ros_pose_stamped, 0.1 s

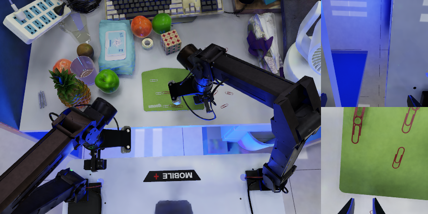R 278 -105 44, -2 -2 -100, 99 15 -2, 20. L 125 217 76, 0 1 -100, -100 3 0, 86. Camera -31 36 871, 32 -1 -95, -6 -100 -1
right_pose: {position: {x: 0.2779, y: -0.1055, z: 0.0436}, orientation: {x: 0.653, y: 0.758, z: -0.014, w: 0.001}}
right_gripper: {position: 0.0201}
left_pose: {position: {x: 0.1247, y: 0.2165, z: 0.0757}, orientation: {x: -0.697, y: 0.717, z: 0.003, w: 0.006}}
left_gripper: {position: 0.0865}

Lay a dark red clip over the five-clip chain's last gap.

right_pose: {position: {x: 0.2692, y: -0.1358, z: 0.0433}, orientation: {x: 0.619, y: 0.786, z: -0.008, w: 0.002}}
left_pose: {position: {x: 0.1246, y: 0.2165, z: 0.0757}, orientation: {x: -0.697, y: 0.717, z: 0.002, w: 0.006}}
left_gripper: {position: 0.0874}
